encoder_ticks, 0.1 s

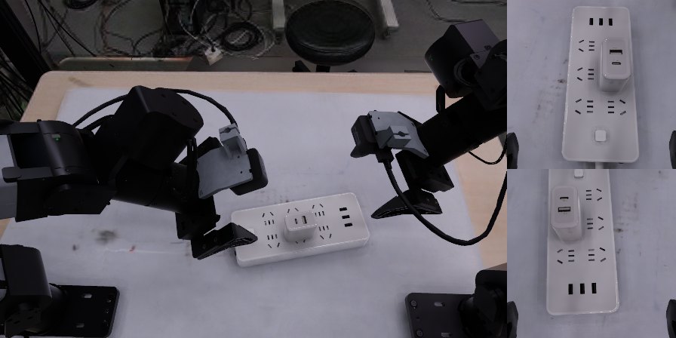R joints 17 72 46 -59 -37 -81, 166 -154 125, -10 60 -79, 99 17 0, 98. L joints -59 65 34 -17 12 13, 128 30 121, 16 -67 -73, -97 -23 0, 98. Camera -87 -2 569, 52 3 -85, 3 -100 -2
2245,2865,2573,1379,1626,1129,98,1378,2782,2432,1850,2182,2197,98

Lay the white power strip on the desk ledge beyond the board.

2252,2873,2544,1407,1600,1121,98,1375,2791,2410,1884,2199,2207,98
